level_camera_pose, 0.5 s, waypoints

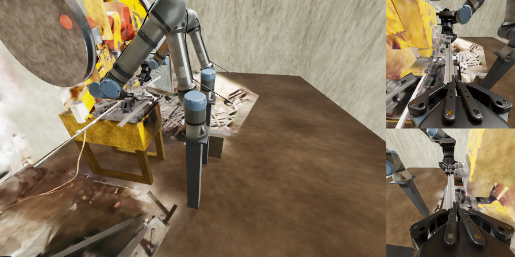R -415 393 1204, -13 47 -87, -99 0 14, 2. L -422 397 969, 12 45 88, 99 1 -14, 2. Camera 527, 0 57 82, 100 0 0
R396598551487547413401500514002 L394599492512545588599501486002

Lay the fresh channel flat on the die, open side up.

R387600553487547413401499514000 L386601495513546588599500486000
